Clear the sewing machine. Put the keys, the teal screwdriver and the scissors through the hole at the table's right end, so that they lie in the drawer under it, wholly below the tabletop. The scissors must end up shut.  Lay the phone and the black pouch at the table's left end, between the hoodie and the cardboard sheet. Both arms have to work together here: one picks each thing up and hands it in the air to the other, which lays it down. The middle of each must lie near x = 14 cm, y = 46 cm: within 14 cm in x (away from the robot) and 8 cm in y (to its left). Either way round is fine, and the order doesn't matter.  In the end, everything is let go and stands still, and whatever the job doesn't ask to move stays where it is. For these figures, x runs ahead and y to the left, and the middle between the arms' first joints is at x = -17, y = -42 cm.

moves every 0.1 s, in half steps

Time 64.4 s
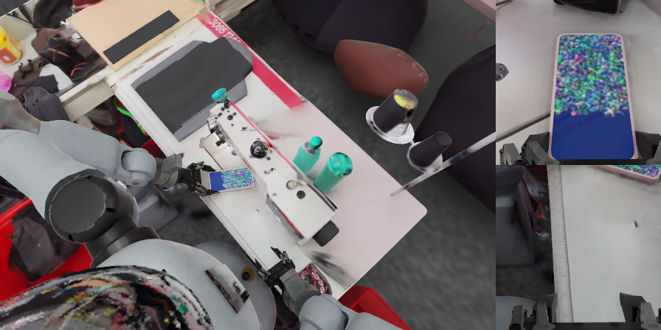C569 R516739271464577553582500557055e603620200 L480751331567574507513498401075e372623325

L484502505502536501490
L487502502502538501490e492508487
L491500501502540501490e492516487
L491502510502536501490
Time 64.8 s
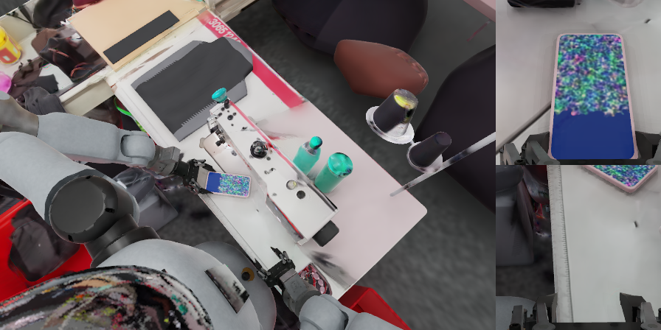C569 R516739271464577553582500557055e603620200 L477752330566574488484498401075e371623324

L491500508502536501490
L491502503502538501490
L489502501500540500490e519510527
L489502503500540500490e522510528
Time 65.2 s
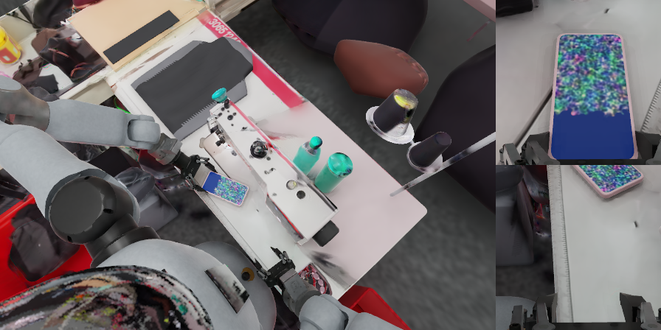C569 R516739271464577553582500557055e603620200 L476752329560574470457498410075e376623331

L492502506502538501490
L491502501502538501490
L490502499500538500490
L489502501500540500490
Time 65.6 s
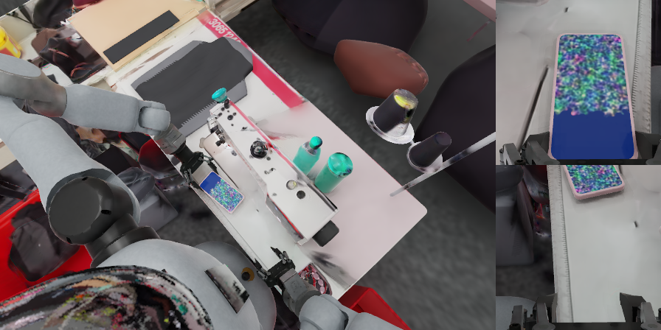C569 R516739271464577553582500557056e603620200 L474752328550574454434499425075e384623340

L489504503500540500490
L489504503502538501490
L491504503501522503517
L495502503499506502517
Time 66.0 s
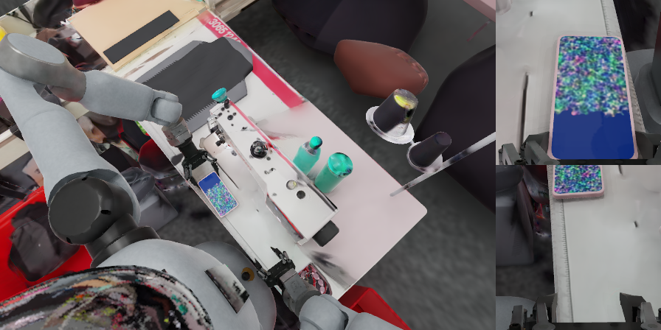C569 R516739271464577553582500557056e603620200 L473752328540574446420499440081e393621348

L496502501500500500515
L496502499500502500505
L496502499
hold
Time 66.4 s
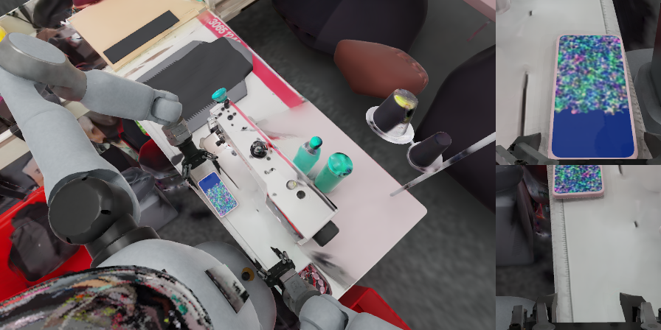C569 R516739271464577553582500557056e603620201 L473752329540574445419499441091e392621347

hold
R481500526502500501512 L485480508
R463502549502498501512 L475458519
R451502560504496501509 L476446530
